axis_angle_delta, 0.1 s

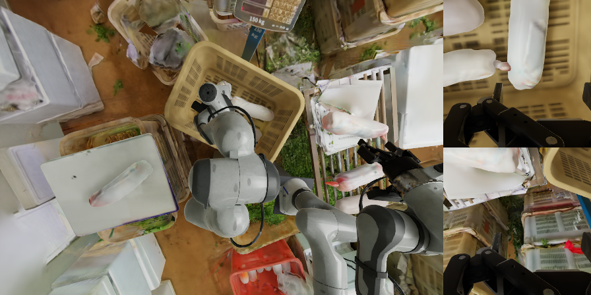R 344 -276 445, 46 -2 -89, 1 100 -2, 87. L 474 287 6, 4 -2 -100, 48 88 0, 88. Camera 391 242 1051, -18 -2 -98, 9 -100 0

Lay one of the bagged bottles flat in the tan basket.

left position: 0.6 0.0 -6.0; rotation: 0.41 0.57 -0.71 2.2
